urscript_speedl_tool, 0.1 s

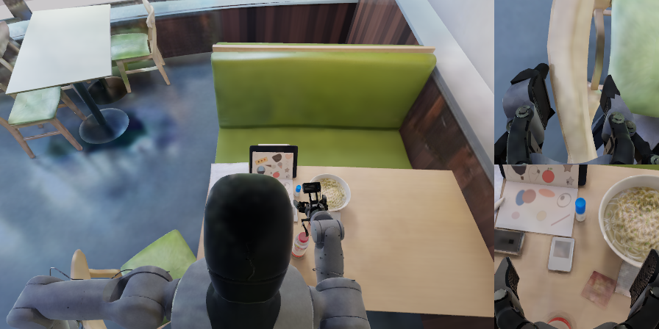R 252 1064 551, -7 58 81, 100 0 9, 121. L -709 1284 154, -28 85 44, 80 -4 59, 50. Camera 1275, -1 82 57, 100 1 0

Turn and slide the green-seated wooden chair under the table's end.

speedl(in_tool([0.000, 0.000, 0.000, 0.00, 0.00, 0.00]), a=5) # right
rq_move(0) # right
speedl(in_tool([-0.005, 0.034, 0.004, 0.00, 0.00, 0.00]), a=5) # left
rq_move(145) # left
